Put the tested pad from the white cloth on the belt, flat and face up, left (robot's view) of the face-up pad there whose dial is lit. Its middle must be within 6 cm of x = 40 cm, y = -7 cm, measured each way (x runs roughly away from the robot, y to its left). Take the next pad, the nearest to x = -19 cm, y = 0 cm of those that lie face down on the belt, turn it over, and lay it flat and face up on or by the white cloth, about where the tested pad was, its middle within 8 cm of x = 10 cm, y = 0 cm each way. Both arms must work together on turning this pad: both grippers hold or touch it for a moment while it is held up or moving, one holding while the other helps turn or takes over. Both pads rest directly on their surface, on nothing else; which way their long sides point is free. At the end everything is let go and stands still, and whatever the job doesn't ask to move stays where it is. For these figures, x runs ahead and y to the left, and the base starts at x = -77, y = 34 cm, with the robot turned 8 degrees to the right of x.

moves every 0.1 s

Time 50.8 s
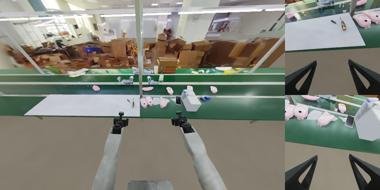C542 R586681364505560580598484506089e584652212 L446681362493560579599514498089e455652210 E500542

B505499501
L499497502 B510497501
L499497502 B514496500
L499497501 B518495500
B519494500
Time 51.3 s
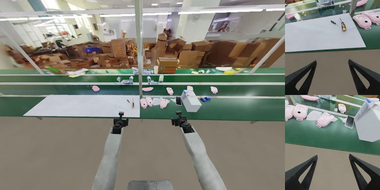C543 R582687362505560580599484506089e579657210 L443687361493560579599514498089e451658209 E500542

B519494500
B519494500
B519494500
B519494500
B519494500
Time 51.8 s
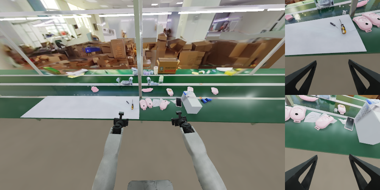C542 R586685367505560580599484506089e583656214 L447685366493560579599514498089e455656214 E500542

B519494500
B519494500
B519494500
B519494500
B519493500
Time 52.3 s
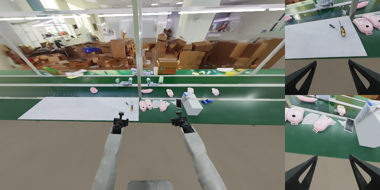C542 R588684360505560580599484506089e585655208 L449684360493560579599514497089e456655208 E500542

B519493500
B519493500
B519494500
B519494500
B519494500
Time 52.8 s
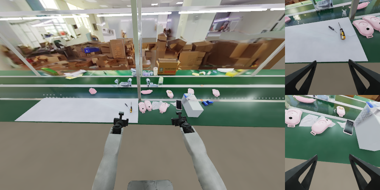C542 R581683363506560580599484505089e576654211 L441683363494560580599514497089e448654211 E500542

B519494500
B519494500
B519494500
B519494500
B519494500
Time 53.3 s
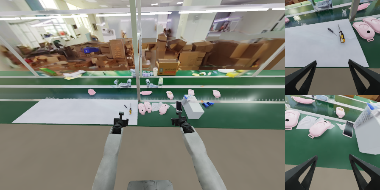C542 R580686363506560580599484505089e577657211 L441686363494560580599514497089e448657211 E500542

B519494500
B519493500
B519493500
B519493500
B519494500
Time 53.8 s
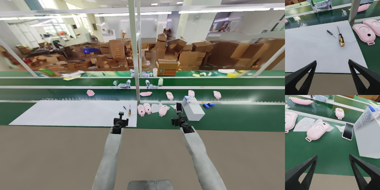C542 R584683364505560580598484506089e582654212 L444683362492560579599514498089e453654210 E500542

B519494500
B519494500
B519494500
B519494500
B519494500
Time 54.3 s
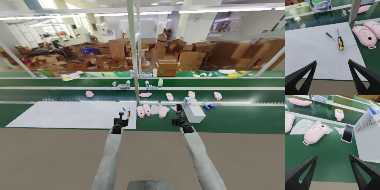C542 R585681360505560580598484507089e584652208 L446681358492560579599514499089e455652206 E500542

B519494500
B519494500
B519494500
B519494500
B519493500
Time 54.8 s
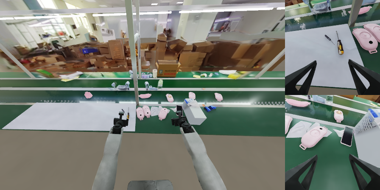C541 R583681367505560580598484506089e582651215 L444681366493560579599514498089e453652214 E500542

B519493500
B519493500
B519494500
B519494500
B519494500
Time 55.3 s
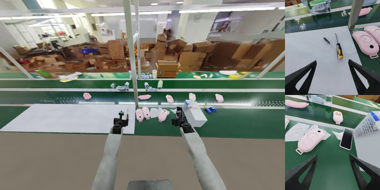C542 R581684367505560580599484506089e579655215 L442684366493560579599514498089e450655214 E500542

B519494500
B519494501
B519494500
B519494500
B519494500
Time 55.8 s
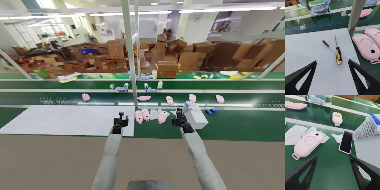C542 R584683364506560580599484505089e580654212 L444683364494560580599514497089e451654212 E500542

B519494500
B519494500
B519493500
B519493500
B519493500
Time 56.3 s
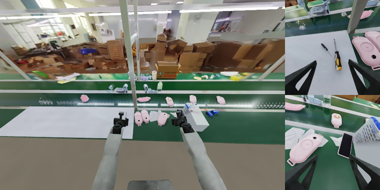C542 R584683363506560580599484505089e580653211 L445683363493560580599514497089e452654211 E500542

B519494500
B519494500
B519494500
B519494500
B519494500
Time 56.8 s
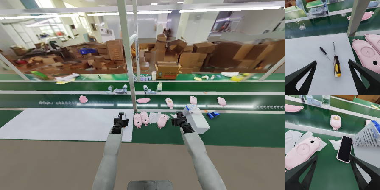C542 R588686364506560580599484505089e584656212 L449686364494560580599514497089e455656212 E500542

B519494500
B519494500
B514495500
B509496500
B505498500
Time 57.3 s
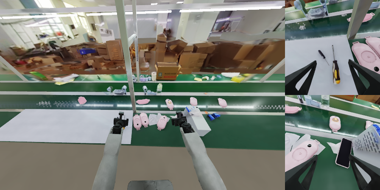C542 R585682360505560580598484506089e583653208 L446682359493560579599514498089e454653206 E500542

hold
hold
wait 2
R497501500499502501500 L502500496500501500500
R494502501499504501500 L504499491500502499500
R484506502497508503500 L507496480500505499500
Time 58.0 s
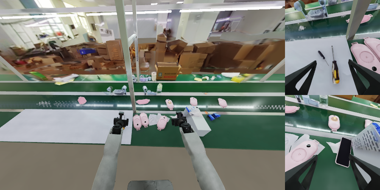C542 R585683359508561579599484502089e579653208 L447680357495560580599514496089e453653204 E500542

R475508504496511505500 L509497469499507499500
R470508505496512507500 L510498462498508499500
R469506506497512507500 L511498461498508499500
R473507505497512506500 L511497462499508499500
R475507505496512506500e467496514 L512496463499508498500
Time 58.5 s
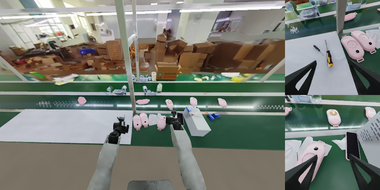C542 R573686361519567572598492481089e558652213 L453678341507561579598511483089e447651189 E500542

R474507504496511506500e474495514 L512497462498508498500
R483503504498505503500e492498509 L507498476499505499500e490494479
R488503503498507502500 L507498476499505500500
R491504502498505502500 L505499483499503499500
R493502502499503502500e506501505 L503496491e495497492
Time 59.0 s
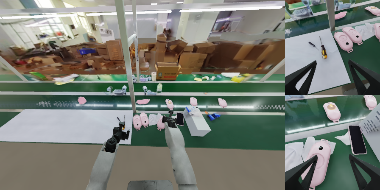C542 R566689361524572565595495470089e550651217 L457676329515562577596508475089e442648179 E500542

R485502504499504503500e503500507 L506498484500504499500
R496502503499504501500e506501506 L505498486500504500500e492495487
R503501502499503499500e508501505 L502500490e495496491
R488503503498504502500 L505499483499503499500
R494502502499505501500e500499507 L505498486500503499500e494495488
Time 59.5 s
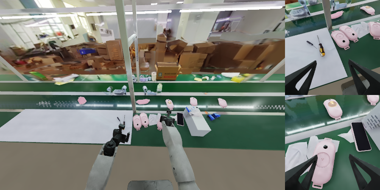C542 R563690361528574562593496463089e551651219 L459675324519562576595507470089e439646174 E500542

R494500503e509501505 L503499491e497497492
R486502504499503503500 L505500483499504500500
R500503502498506500500 L505498484499504499500
R497501503499503501500e504500506 L503498490e495496491
R484501503499503503500e500499506 L505499483499503499500
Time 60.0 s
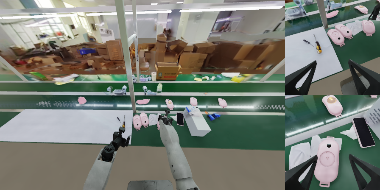C542 R558691362528576559591499458089e550650222 L461675317524563574594506465089e437643168 E500542

R494501502499503501500e505500506 L505499485500503500500e494493488
R504500502e510501504 L503499490e496496492
R494502502499503501500 L504499483499504499500
R498502502499503500500e501499506 L505498486499504499500e493493489
R490503503499505502500 L508496477500505499500
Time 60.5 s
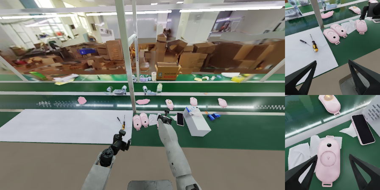C541 R552693367533577555587498451089e544651229 L457674317529562572591505459089e425642170 E500542

R490502503500503502500e498499506 L505499484500503500500e493492487
R495501502 L503500488
R495500502499501501500 L505498483499504499500
Re502500504 L505497486500504499500e492492490
R498501502499502501500 L507497478499505499500
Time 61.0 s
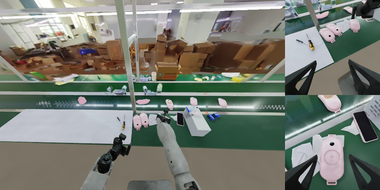C541 R548694367533578553585499448089e543651231 L460673309535562570588503453089e422637164 E500542

R494501502500502501500 L508498475499505499500
R497501501e500500503 L506498481499504499500e492489487
R497501501 L503499487499503499500
R498500502 L504498487500503499500
L504496485500503500500
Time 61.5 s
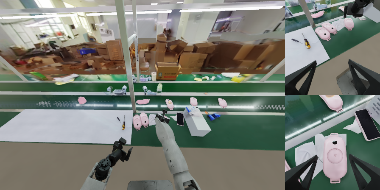C541 R546694368533579552585500447089e542650232 L463672302540562568586502448089e419633159 E500542

L505497484499503499500
Re496499500 L504499486499503499500
Re495499500 L503499490
L502499492500502500500
R495500499 L503499492
